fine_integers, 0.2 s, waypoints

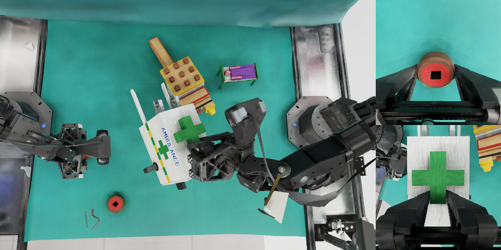R -86 -58 275, 35 60 -72, 37 -79 -49, 22. L -86 274 25, 2 0 -100, -100 -8 -2, 50. Camera -145 -12 826, 18 -5 -98, 0 -100 5
-8603,-5802,27530,-24410,-3339,-6175,2183,-8597,27412,2492,-23000,21207,-251,5043

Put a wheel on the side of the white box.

-8409,-5815,28014,-24273,-3298,-6187,0,-8798,24949,5655,-23026,20994,-2162,852
